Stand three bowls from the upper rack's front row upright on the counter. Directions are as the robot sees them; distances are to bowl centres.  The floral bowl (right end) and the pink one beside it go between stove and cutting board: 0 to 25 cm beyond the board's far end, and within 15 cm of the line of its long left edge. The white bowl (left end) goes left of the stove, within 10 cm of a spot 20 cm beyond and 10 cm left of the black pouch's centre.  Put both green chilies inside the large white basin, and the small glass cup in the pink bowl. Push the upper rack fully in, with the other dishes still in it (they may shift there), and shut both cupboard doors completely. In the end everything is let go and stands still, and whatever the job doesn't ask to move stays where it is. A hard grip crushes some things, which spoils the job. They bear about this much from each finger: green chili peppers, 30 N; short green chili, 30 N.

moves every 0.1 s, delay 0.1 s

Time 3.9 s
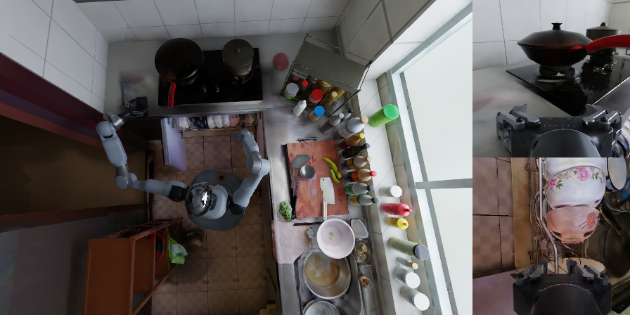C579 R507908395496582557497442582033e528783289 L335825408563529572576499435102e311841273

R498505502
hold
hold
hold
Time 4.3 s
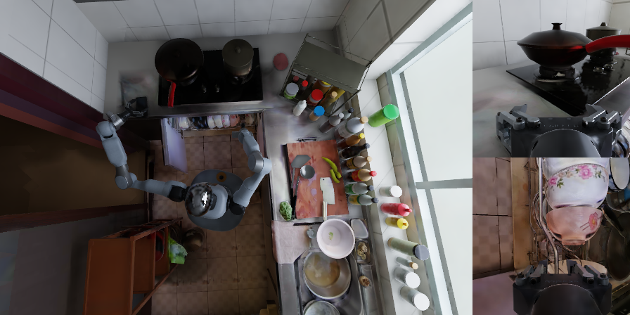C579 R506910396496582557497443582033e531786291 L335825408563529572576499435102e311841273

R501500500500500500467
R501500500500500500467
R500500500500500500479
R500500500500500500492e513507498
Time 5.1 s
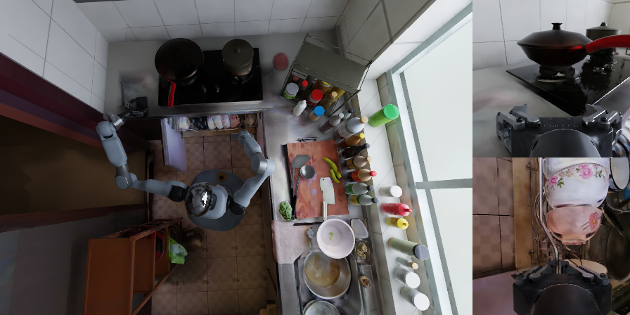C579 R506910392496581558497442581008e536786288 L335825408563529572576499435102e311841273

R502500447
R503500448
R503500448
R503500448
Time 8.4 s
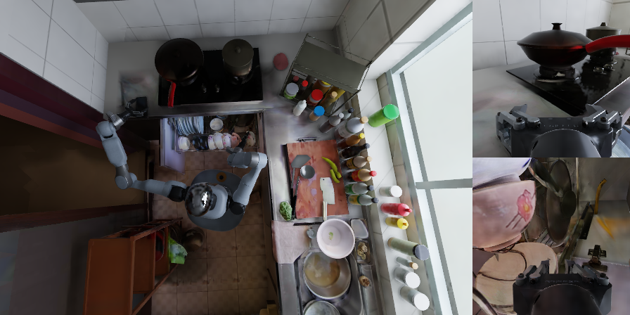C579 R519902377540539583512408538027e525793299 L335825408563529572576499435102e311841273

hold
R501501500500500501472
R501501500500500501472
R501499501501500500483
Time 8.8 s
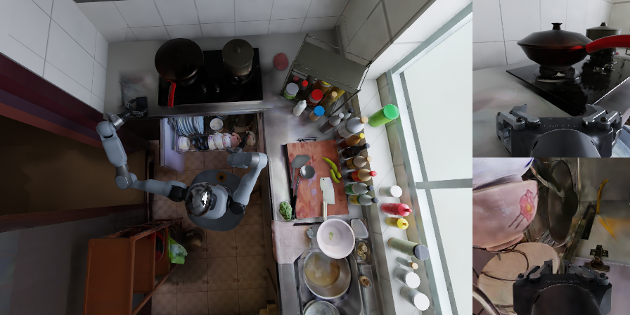C579 R519903377540540582513409538014e526793299 L335825408563529572576499435102e311841273

R502498500501500499490
R501489500500500500490
R499481500500500500490
R497456501
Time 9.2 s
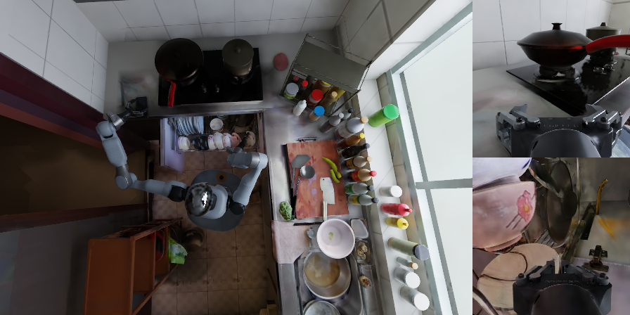C579 R519899376540540582513409538011e526789295 L335825408563529572576499435102e311841273

R493440501
R491428503503500503490e490448444
R491426504504501507490e487450437
R495425504507503514490
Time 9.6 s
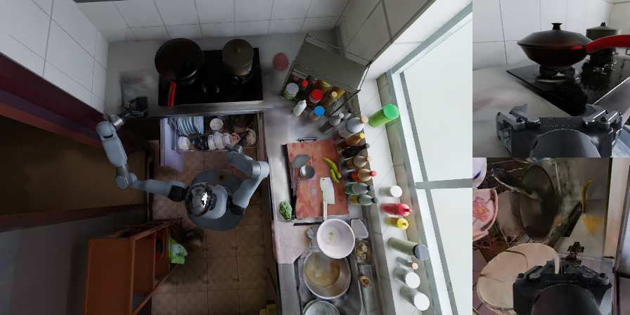C579 R518880376540543581517410539011e526776280 L335825408563529572576499435102e311841273

R498426504509505522490
R501432504509507527490e515481431
R501432506510508528490e504484437
R507430506511508527490
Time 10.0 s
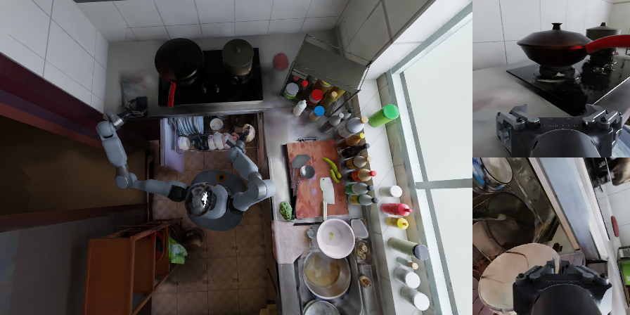C579 R518856376533549581549418530010e532766255 L335825408563529572576499435102e311841273

R510433506511508528490
R518441508510508528491e515504459
R525446511510507527491e510504467
R542452513510509527491
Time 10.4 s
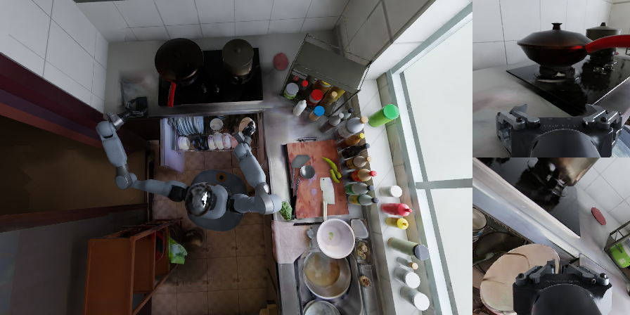C579 R524834378522551583581443514009e539767237 L335825408563529572576499435102e311841273

R550459515509509528491
R557467517508508528491e526518490
R561471519508508527491e522517495
R567475519508509525491
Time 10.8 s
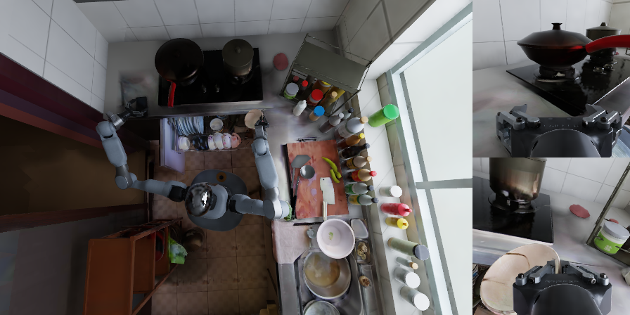C579 R543821383511550586598479499009e550774231 L335825408563529572576499435102e311841273

R567480520508508525491
R563498521507507523491
R561510522506507520491e518518518
R543515517504504513491e510510516
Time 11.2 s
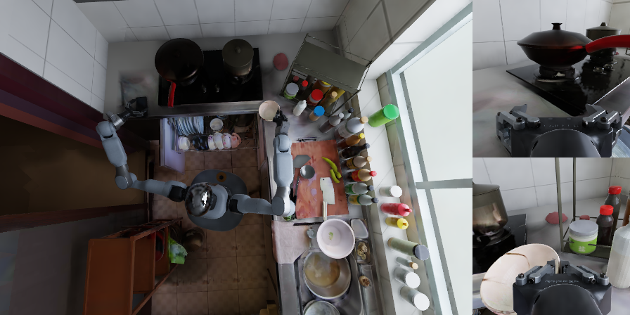C579 R568818391504544590598514488009e559782233 L335825408563529572576499435102e311841273

R530511511502503507491
R511503506502501504491
R503498503
R498496502
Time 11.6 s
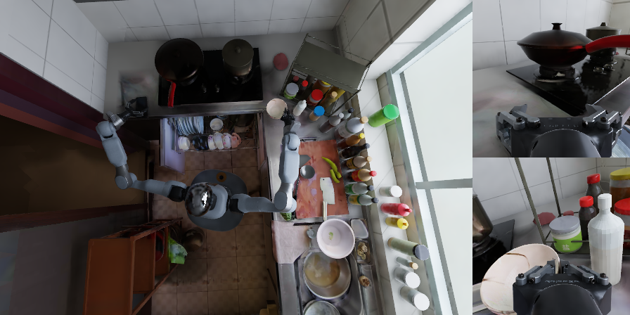C579 R579823394504543590596524485009e562785237 L335825408563529572576499435102e311841273

R497496502
R497496502
R497497502
R498498501
hold
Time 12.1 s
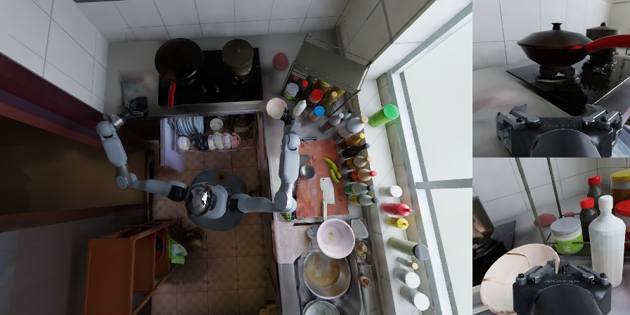C579 R579822395503542591596525485009e562786237 L335825408563529572576499435102e311841273

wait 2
R499510500498500500491
R499521500496500500491
R500526500496500500491
R501525499
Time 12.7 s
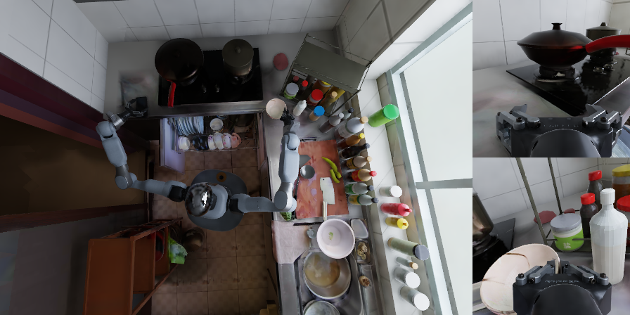C579 R578826395503544590596525485009e563786238 L335825408563529572576499435102e311841273

R501515499499500499519
R501508499499500500519
R501507499498500500516
R502506498498500500505
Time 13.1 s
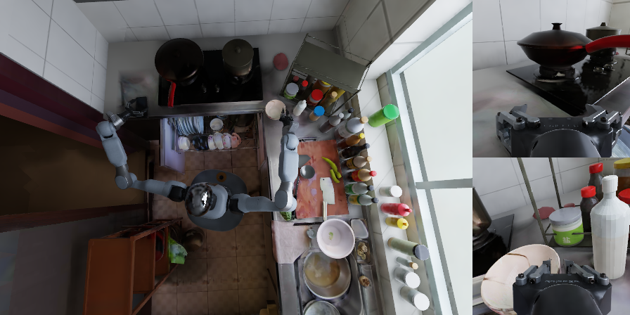C579 R578829395503544590596524485024e563786239 L335825408563529572576499435102e311841273

R502505498
R502504499
R502503499
R501503499
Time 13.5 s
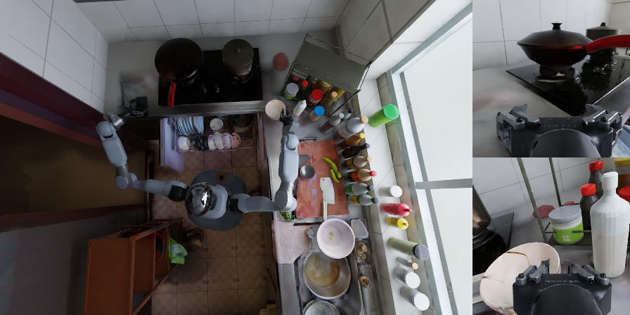C579 R578830395502545589596524485027e563787239 L335825408563529572576499435102e311841273

hold
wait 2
R500493493 L506501493501502502495
R499484487 L513502485502504504495
R493472476502499499500 L528501469505510507483
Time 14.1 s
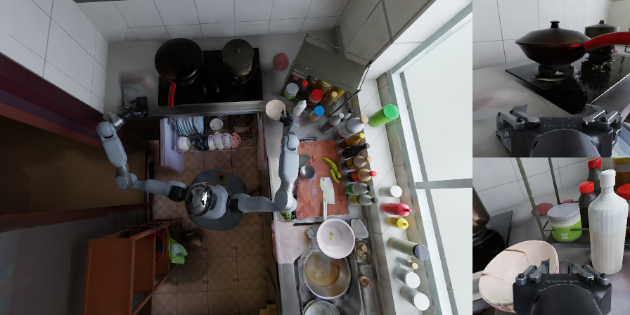C579 R578830393503546589596524485027e563786237 L336826406563530571575501434100e310843272

R487468467502497499500 L539501457507514510486
R475475463503495498500 L545500452509516512476
R468482464504493497500e493499457 L547500450510516512483
R461492464503492497500e490499459 L550503451509517513477
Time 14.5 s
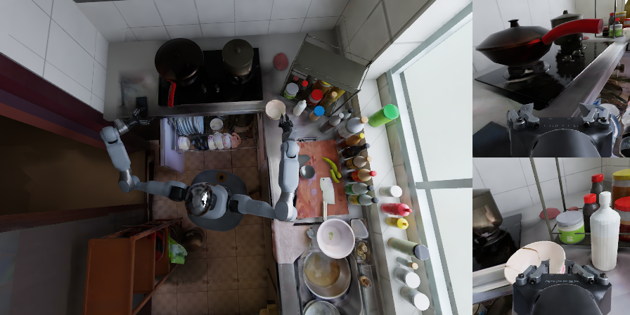C579 R572820381499544590597522490027e563787223 L351828390571535561559518422078e310853269

R463494464503493496500 L551505453509517513485
R460494464504492497500 L554509458510517514480
R460494464504491498500 L555514462510517514487
R460494464503491497500e485503463 L559519469509518515485e498492496
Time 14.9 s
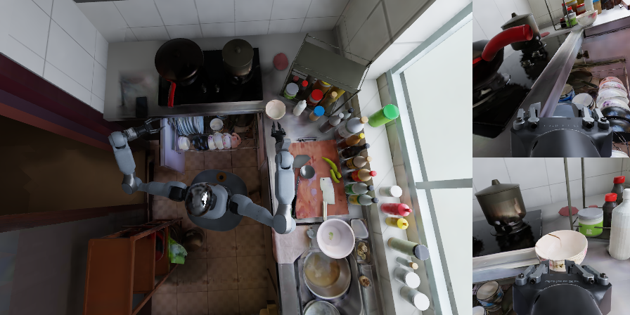C579 R558819366492541591599517501027e560789208 L372831372577542549534538414053e311860267

R460493465503492497500e479498463 L560522475508518515490e497483499
R470495471503494497500 L561527483508517515490
R477496478503495498500 L561528488508517514494
R488497488501497499500e486495488 L561532494507517514500
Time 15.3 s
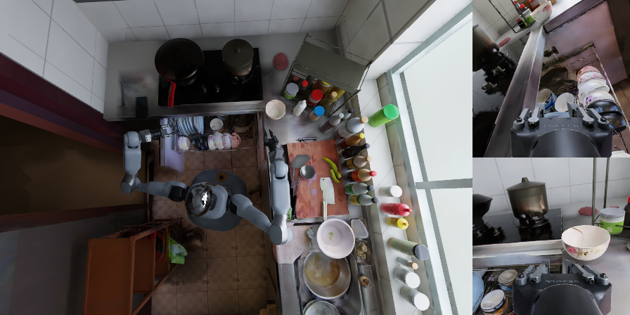C579 R544817354484538591598513512027e555791196 L396839364577552536503554416039e310853268

R495498496e485488495 L560534499507516514500
L559536502506516514500
L559536503506516514500
L558536505506515514500
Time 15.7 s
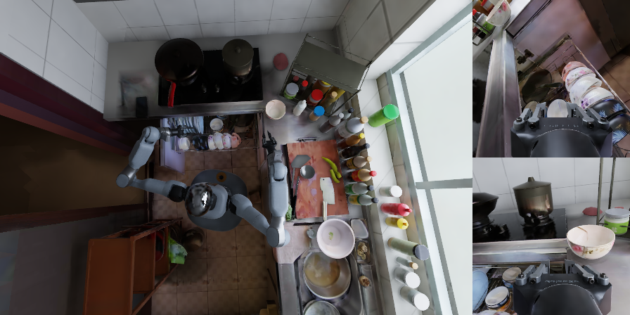C579 R542817352482538591598512514027e552789193 L421851365573563525473561425037e313833278

Re490491499 L557537505506515514500
Re488489500 L556536505506515514500
L555535507506515513500
L555534507507514512500
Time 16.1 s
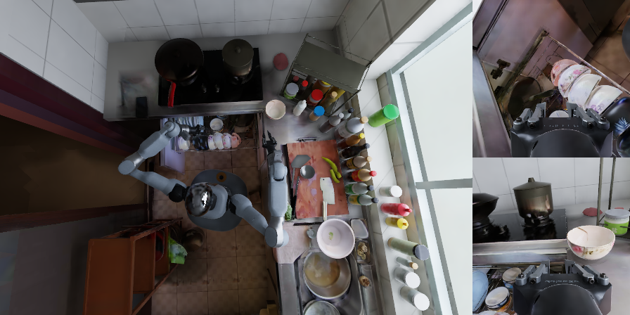C579 R542817352482538591598512514027e550787193 L446865367564575517446560441037e327811295

L554536508506513511500
L552540507504511509500
Re490491500 L549544509504508507500
Re489490500 L543548508502505505500
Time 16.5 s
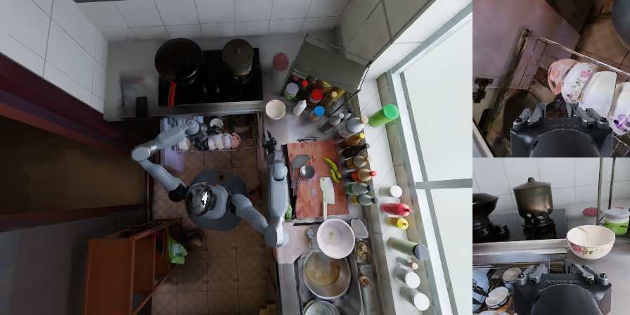C579 R542817352482538591598513514027e549787193 L468880371556582513429555456037e349801313

L539549507501503503500
L526538507
L515526504
L506511504
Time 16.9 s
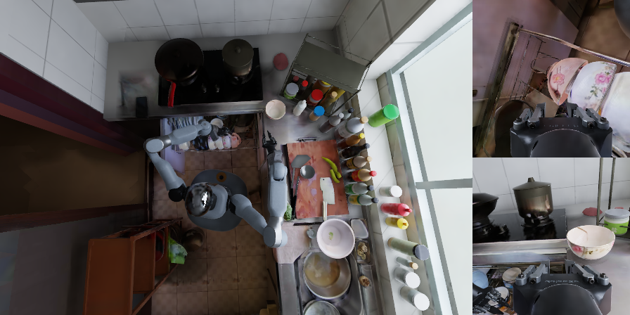C579 R542817352482538591598512514027e547785193 L481897373553584513425553461037e364804325

L502504501
hold
hold
hold
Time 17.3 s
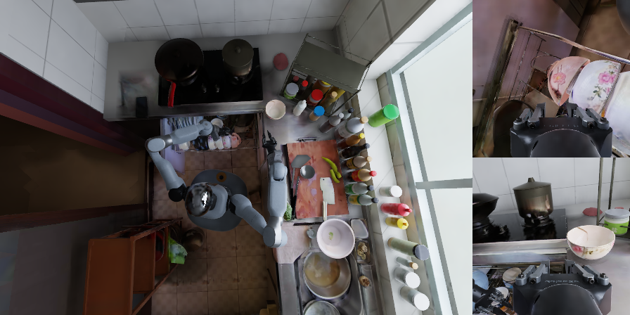C579 R542817352482538591598513514027e547784193 L482899374553584513425553460037e366805326

hold
L504506502
L507511503
L510517503499499500500
L512519504
L512520503
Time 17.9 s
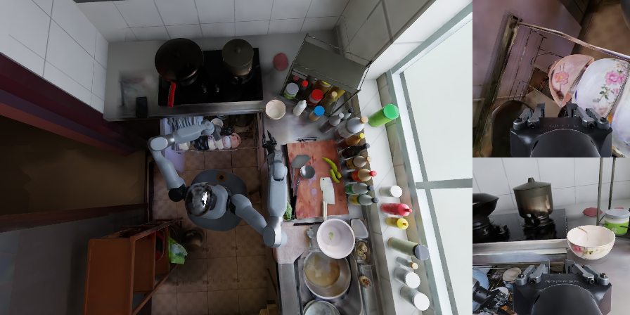C579 R542817352482538591598513514027e547784193 L486903375553584513426553460037e369807328

L510518503
L508516502
L507514502
L504508501
